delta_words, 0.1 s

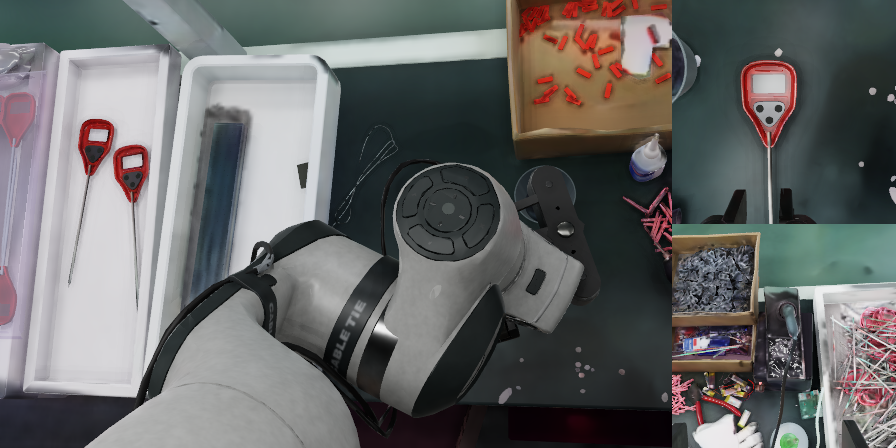R 423 582 77, 2 87 49, 100 2 -6, 89. L -69 909 126, 0 100 0, 27 0 -96, 24. Camera 985, -25 95 21, 97 25 0

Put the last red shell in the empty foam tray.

L down 17 tipaway 0 open 1
